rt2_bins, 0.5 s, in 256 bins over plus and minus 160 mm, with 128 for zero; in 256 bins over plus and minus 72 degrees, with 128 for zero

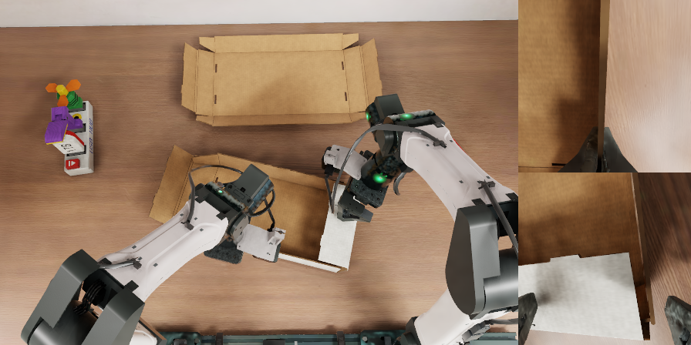R 285 -147 63, -16 30 -94, 86 -43 -28, 94. L 203 96 39, 0 1 -100, -97 25 0, 3. Camera 33 30 886, 35 1 -94, -1 -100 -1

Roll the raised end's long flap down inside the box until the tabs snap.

0 127 119 127 118 137 95 49 128 128 128 128 128 128 255
